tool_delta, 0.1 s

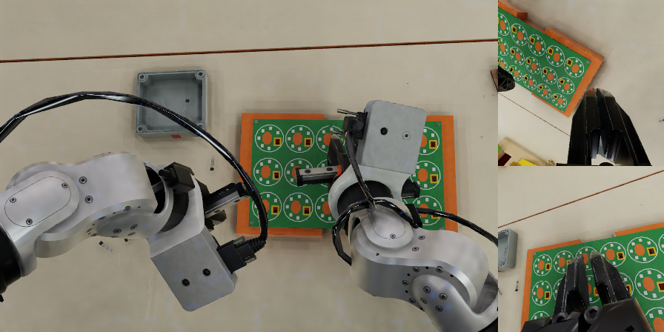R 42 627 194, -13 63 76, 99 9 10, 8. L -82 602 116, 31 95 8, -88 31 -36, 2. Camera 690, -8 96 26, 100 8 0

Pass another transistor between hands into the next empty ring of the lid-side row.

R512488479523496501501 L500484492503494523498
